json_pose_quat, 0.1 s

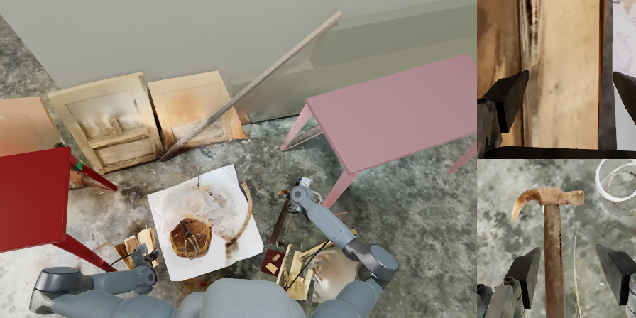R 543 -258 158, 27 -10 -96, -34 -94 0, 51. L 277 449 56, 47 21 -85, 42 -91 0, 71. Camera 67 22 1544, 44 1 -90, 5 -100 2
{"right": {"position": [0.543, -0.258, 0.158], "rotation": [0.024, 0.974, -0.173, 0.144], "gripper": 0.051}, "left": {"position": [0.277, 0.449, 0.056], "rotation": [0.056, -0.941, -0.206, -0.264], "gripper": 0.071}}

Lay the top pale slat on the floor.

{"right": {"rotation": [0.024, 0.974, -0.172, 0.144], "gripper": 0.052}, "left": {"gripper": 0.069}}
